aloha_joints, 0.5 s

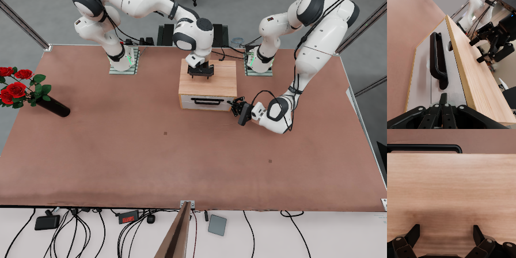R joints 36 24 35 -101 -17 120 79, 255 64 208, 1 -1 -100, -5 -100 1, 89. L joints 15 31 -25 -116 -43 98 90, 396 243 163, -61 -70 -37, -64 16 75, 0. Camera 874 30 1050, -32 0 -95, -1 100 0
[0.258, 0.543, -0.436, -2.024, -0.758, 1.711, 1.575, 0.00, 0.630, 0.427, 0.607, -1.768, -0.294, 2.099, 1.386, 1.00]

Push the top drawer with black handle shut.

[0.269, 0.616, -0.415, -1.858, -0.695, 1.576, 1.510, 0.45, 0.621, 0.418, 0.614, -1.769, -0.276, 2.100, 1.378, 1.00]
